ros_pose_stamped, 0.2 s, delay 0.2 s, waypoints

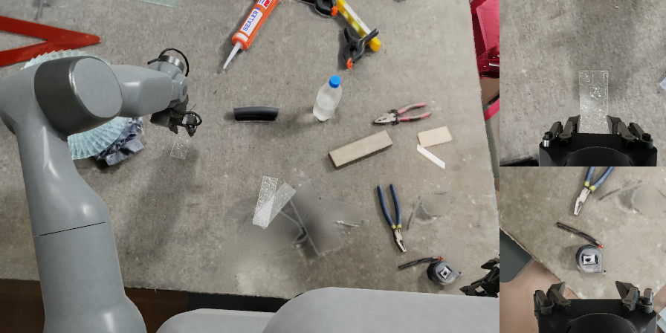R 185 -481 142, 0 0 -100, 70 -72 0, 80. L 539 256 81, 0 0 -100, 18 98 0, 43. Camera 112 42 1087, 32 2 -95, 6 -100 0
right_pose: {position: {x: 0.1848, y: -0.4812, z: 0.1420}, orientation: {x: -0.927, y: -0.375, z: -0.001, w: 0.002}}
right_gripper: {position: 0.0797}
left_pose: {position: {x: 0.5392, y: 0.2559, z: 0.0805}, orientation: {x: 0.090, y: 0.996, z: 0.001, w: 0.002}}
left_gripper: {position: 0.0427}

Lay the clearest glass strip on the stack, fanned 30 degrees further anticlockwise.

right_pose: {position: {x: 0.1847, y: -0.4810, z: 0.1425}, orientation: {x: -0.927, y: -0.375, z: -0.005, w: 0.003}}
right_gripper: {position: 0.0796}
left_pose: {position: {x: 0.5251, y: 0.2411, z: 0.0931}, orientation: {x: 0.092, y: 0.996, z: 0.001, w: 0.002}}
left_gripper: {position: 0.0297}
